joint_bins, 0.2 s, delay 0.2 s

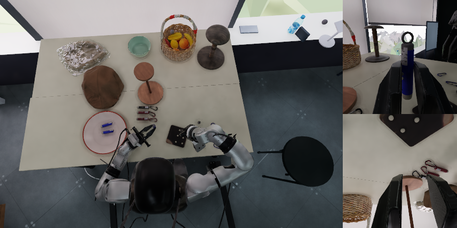R joints -81 -84 56 -25 -43 -63 35, 249 -111 133, 32 34 -88, -56 82 11, 26. L joints -2 35 -21 -22 -35 -15 -26, 258 35 151, 58 -77 25, -79 -61 -3, 12. Camera 62 -43 989, 30 -1 -95, -1 -100 1

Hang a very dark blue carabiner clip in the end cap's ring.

120 153 154 196 125 94 132 84 116 130 128 143 115 127 105 0
